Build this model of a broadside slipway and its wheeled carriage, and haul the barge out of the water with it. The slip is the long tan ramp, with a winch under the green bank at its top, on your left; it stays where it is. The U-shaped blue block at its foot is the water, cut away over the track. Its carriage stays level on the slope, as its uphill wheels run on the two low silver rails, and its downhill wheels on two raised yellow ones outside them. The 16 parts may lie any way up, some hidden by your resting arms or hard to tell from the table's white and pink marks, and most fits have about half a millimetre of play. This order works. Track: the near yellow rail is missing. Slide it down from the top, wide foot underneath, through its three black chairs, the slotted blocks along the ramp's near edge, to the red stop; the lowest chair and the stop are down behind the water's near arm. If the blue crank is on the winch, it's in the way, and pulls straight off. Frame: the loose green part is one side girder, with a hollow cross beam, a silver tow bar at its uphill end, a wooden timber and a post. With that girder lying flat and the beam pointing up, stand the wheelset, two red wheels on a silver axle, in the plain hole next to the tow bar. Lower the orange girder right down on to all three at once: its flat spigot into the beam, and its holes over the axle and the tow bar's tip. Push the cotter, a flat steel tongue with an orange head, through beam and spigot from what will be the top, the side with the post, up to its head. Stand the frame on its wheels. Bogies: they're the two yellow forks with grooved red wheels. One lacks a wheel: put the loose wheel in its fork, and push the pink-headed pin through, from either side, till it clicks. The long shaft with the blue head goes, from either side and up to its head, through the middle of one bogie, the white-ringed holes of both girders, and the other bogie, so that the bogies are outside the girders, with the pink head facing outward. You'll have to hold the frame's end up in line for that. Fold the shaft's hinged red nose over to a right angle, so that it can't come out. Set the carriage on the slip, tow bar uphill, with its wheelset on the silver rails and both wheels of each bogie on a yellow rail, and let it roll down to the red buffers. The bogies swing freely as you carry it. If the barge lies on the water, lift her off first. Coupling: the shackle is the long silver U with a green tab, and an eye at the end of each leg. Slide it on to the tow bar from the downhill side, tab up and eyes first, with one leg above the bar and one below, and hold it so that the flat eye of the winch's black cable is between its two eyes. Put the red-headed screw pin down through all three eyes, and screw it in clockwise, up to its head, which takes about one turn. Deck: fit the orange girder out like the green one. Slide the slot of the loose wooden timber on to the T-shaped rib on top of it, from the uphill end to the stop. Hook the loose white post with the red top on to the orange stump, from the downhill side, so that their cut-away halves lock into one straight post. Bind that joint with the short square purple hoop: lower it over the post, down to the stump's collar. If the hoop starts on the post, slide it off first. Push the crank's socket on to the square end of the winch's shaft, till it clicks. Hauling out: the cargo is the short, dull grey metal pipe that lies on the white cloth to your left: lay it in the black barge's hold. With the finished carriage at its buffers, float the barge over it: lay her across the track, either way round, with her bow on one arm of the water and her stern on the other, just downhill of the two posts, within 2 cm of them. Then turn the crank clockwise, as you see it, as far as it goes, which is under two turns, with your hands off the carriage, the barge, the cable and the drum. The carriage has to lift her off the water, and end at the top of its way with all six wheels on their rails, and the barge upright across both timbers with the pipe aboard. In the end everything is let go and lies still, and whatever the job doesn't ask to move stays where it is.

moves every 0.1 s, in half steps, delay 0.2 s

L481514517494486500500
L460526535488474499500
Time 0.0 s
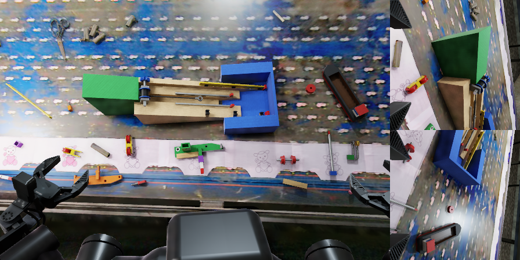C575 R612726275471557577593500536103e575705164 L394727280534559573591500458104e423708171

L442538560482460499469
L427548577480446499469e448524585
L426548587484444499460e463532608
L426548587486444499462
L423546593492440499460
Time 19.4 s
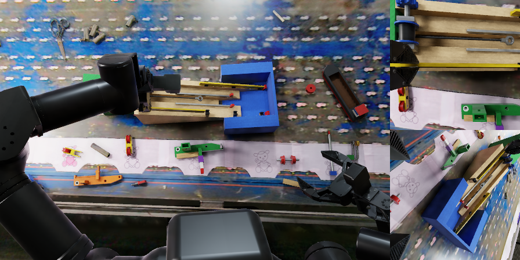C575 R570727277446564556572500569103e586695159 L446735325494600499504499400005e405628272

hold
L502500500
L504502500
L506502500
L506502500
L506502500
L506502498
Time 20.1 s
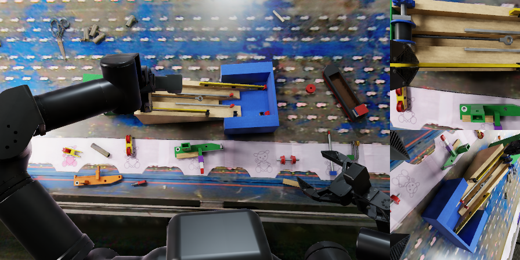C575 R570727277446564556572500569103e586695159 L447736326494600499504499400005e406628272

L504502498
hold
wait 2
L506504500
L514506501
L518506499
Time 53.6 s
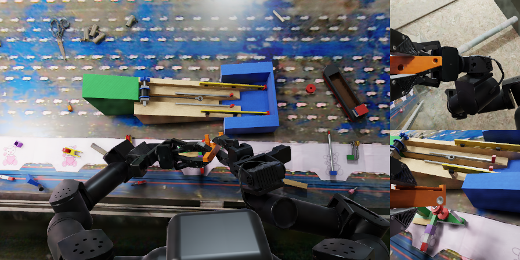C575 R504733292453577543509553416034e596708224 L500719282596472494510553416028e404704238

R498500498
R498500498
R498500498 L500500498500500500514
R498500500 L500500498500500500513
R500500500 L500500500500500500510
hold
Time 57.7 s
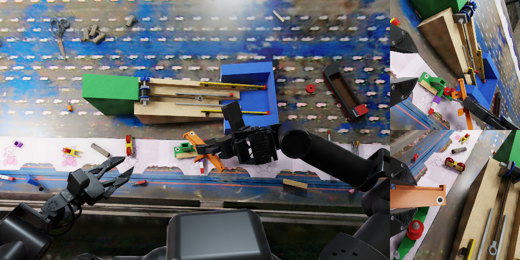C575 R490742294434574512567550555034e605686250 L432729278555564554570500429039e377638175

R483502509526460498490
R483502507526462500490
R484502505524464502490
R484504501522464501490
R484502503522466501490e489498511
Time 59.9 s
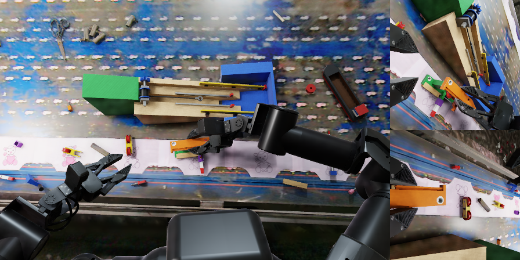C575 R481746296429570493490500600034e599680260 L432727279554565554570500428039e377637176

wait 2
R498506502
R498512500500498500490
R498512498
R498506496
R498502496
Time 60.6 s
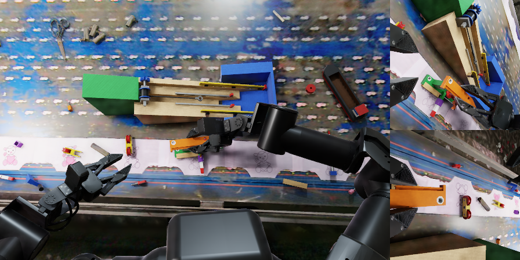C575 R481747297429570493489499599034e599680261 L432727279554565554570500428039e377637176

R500502496
R500502496
R500502496
R500502496
R500502496
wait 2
R500500498
hold
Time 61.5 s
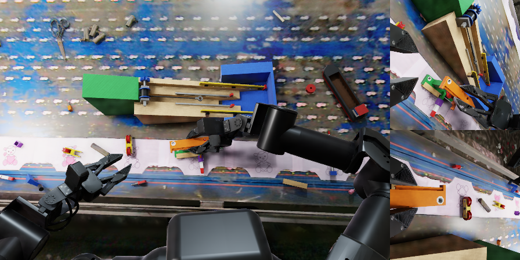C575 R480747296428569492489500599034e599680260 L432727279554565554570500428039e377637176

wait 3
R502504500
R502506500
R500508500
R500508502
R500508502
R498506502
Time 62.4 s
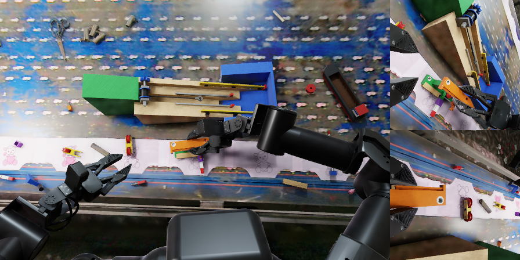C575 R481748296429570492489500599034e599681260 L432727279554565554570500428039e377637176

R498504500
hold
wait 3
R496508500
R498514500
R500518500
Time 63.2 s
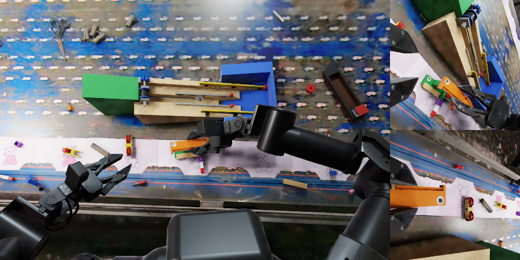C575 R481750296429570493489500599034e598681260 L432727279554565554570500428039e377637176

R500518500
R498518500
R498516500
R498516502
R500516502
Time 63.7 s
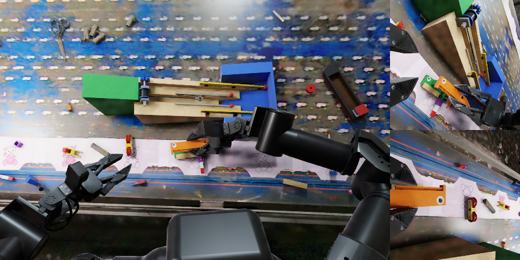C575 R480754296429570492489500599034e597683260 L432727279554565554570500428039e377637176

R500514500
R500510500
R500508500
R500508500
R500506500
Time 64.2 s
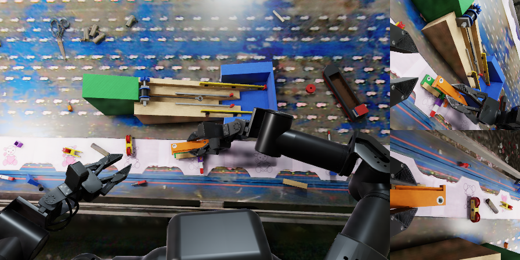C575 R480757296428569493489500599034e597684259 L432727279554565554570500428039e377637176

R500506500
R502504500
R502504498
R502504498
R502504498
R502504498
R502504498
R500502500500500500523
R498500500500500500523
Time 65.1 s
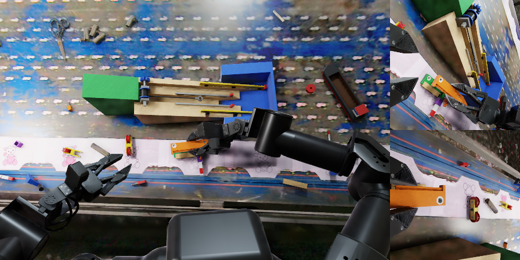C575 R480757296428569493489499599034e596684259 L432727279554565554570500428039e377637176

R498500500500500500519
R498498502500500502508
R500498504
R500498504
R500498504
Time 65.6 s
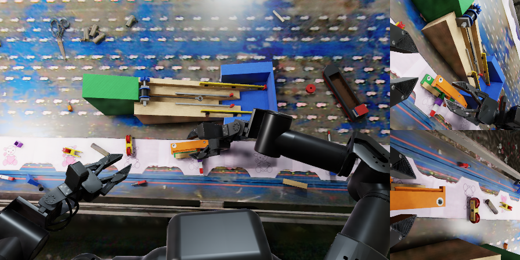C575 R480757296428569492489500599056e597684259 L432727279554565554570500428039e377637176

R500496502
R500496502
R500496502
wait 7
R526476504
R552452508
R565438514
R563438512
R547452509
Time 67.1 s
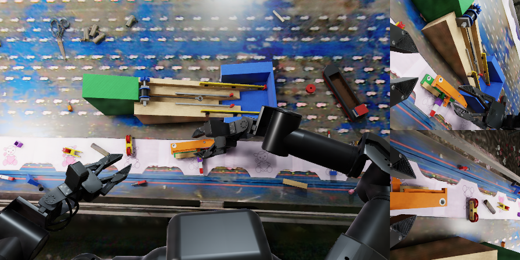C575 R488750296428568492489500599056e603680257 L432727279554565554570500428039e377637176

R536466508
R544476495508510501500
R561482488514522503500
R592486472516534507500e586474382
R613482462519542509500e590452352
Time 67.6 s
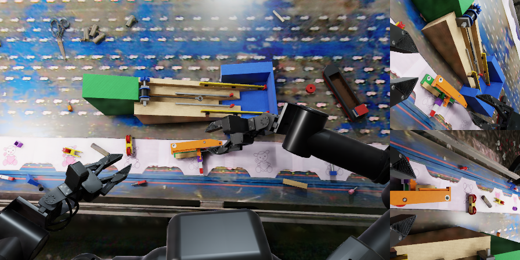C575 R500740297427568502497494600056e615671246 L432727279554565554570500428039e377637176

R627484455519546511500
R626486450517546513500
R630490451511546513500
R628492449507546513500
R630492451499548514500
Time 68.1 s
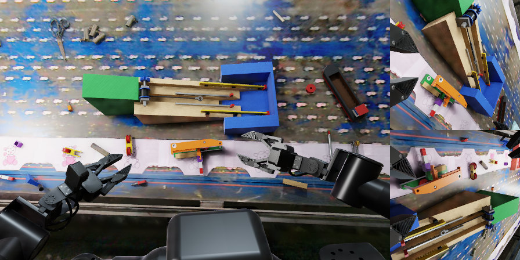C575 R530733290428554544538477590056e631653216 L432727279554565554570500428039e377637176

R628494449489546515500
R631494455472538506500
R629492455458530499500e470372468
R598484469466518496500e469390486
R568492473474506492500
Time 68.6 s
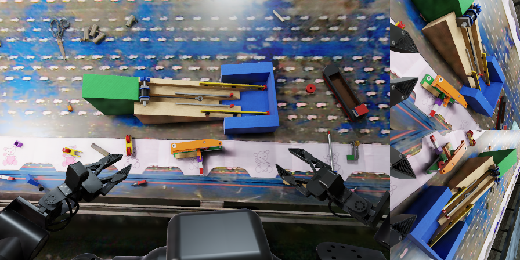C575 R562728280443556560570494572056e630630200 L432727279554565554570500428039e377637176

R531496486486502495500
R510500497
R498502498
hold
hold
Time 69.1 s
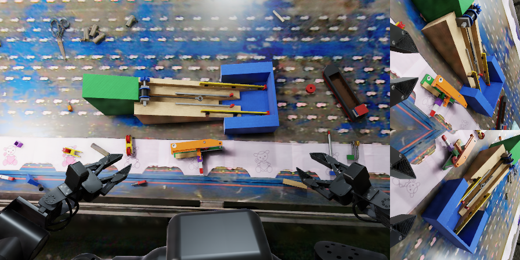C575 R570727277446564555572500570056e626616198 L432727279554565554570500428039e377637176

R500502498
R500502498
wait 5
L516494501503510510500
L530486502506518522500
L556478508512532535500
L570478509515540543500
L581480512515546543500
L586484510513548541500
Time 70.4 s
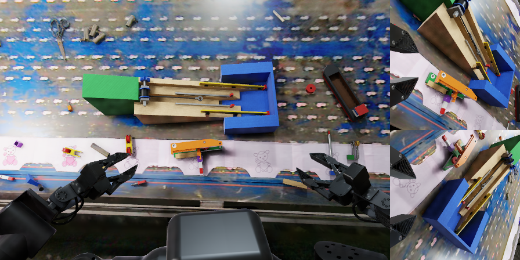C575 R570727277446564555572500570056e626616198 L441726279547574548552520417039e374638184

L587490512513552539500
L591492512511554539500
L592500510510554537500
L597502513510558533500
L594514506504558532500
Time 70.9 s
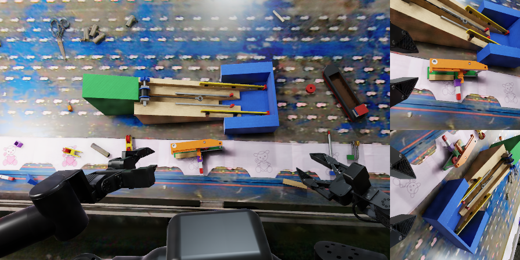C575 R570727277446564555572500570056e626616198 L458726281534587536502538407039e371648216

L590526500500558532500
L580536499500560530500
L568542505500560532500
L553548510500558532500
L549552513498558530500
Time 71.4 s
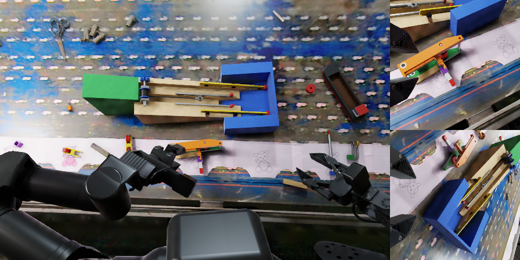C575 R570727277446564555572500570056e626616198 L478733282523595522446531421039e385656255

L539560513496558528500
L533564512494558526500
L521566509492554524500
L517564511493552522500
L511556509493544518500
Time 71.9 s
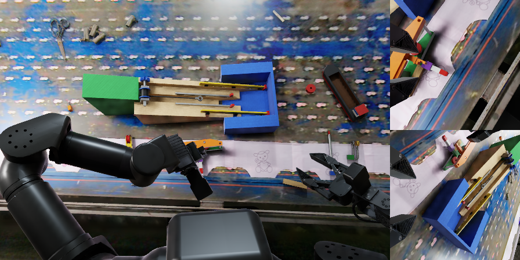C575 R570727277446564555572500570056e626616198 L488749283509599508409511460039e404650273

L508548507493536514500
L502534504493524510500
L500524504495516508500
L500512502498508504500
L500504500
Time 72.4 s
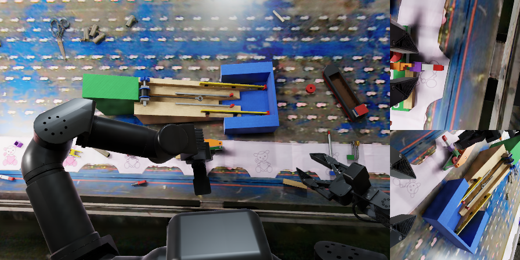C575 R570727277446564555572500570056e626616198 L490759284500600501401500488039e415650280

hold
hold
L496526500
L494550500502500498500
L494558496
L496552494
